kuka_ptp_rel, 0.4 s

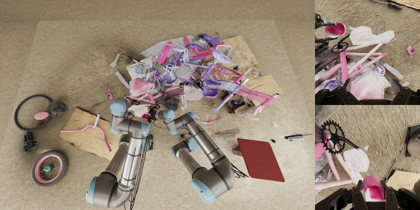R joints 116 -109 133 -137 -63 -47, 255 178 235, 12 56 -82, -98 20 0, 44. L joints 76 -126 113 -102 -86 -1, 359 292 405, 43 -4 -90, 20 98 5, 87. Camera 94 113 1248, 25 -3 -97, -3 -100 2

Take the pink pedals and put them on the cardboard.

R: GRIP(4.4)
L: PTP_REL {A1 3.81, A2 0.97, A3 1.95, A4 2.38, A5 -8.03, A6 21.54}
